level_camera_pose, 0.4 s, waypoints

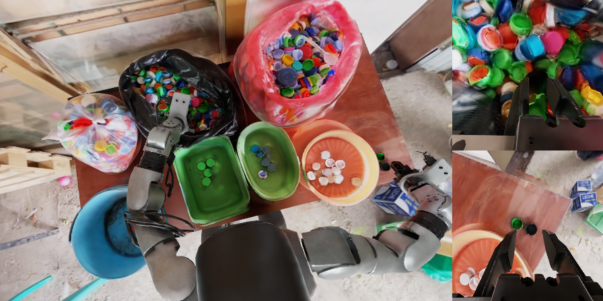R 547 654 48, 32 81 49, 65 18 -74, 40. L -138 664 229, 10 83 56, 97 4 -23, 24. Camera 724, 0 99 16, 100 0 0
R637663262532581549565518426040 L466666307510583556597504477024

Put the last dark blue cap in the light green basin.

R628655260512585551595505468046 L465667307509583555597504477016
